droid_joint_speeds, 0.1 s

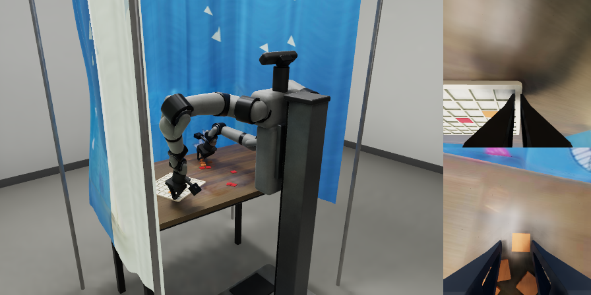R joints -6 -12 -10 -88 1 64 9, 576 -52 17, 56 8 -83, 12 -99 -1, 40. L joints -3 103 -41 -138 -69 -10 -39, 275 313 17, 24 9 -97, -35 94 0, 7. Camera -852 983 719, 72 -60 -34, -64 -77 0

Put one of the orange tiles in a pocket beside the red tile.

[0.20, -0.33, 0.20, -0.05, -0.68, 0.00, -0.28, 0.56, 0.00, 0.00, 0.00, 0.00, 0.00, 0.00, 0.00, 0.98]
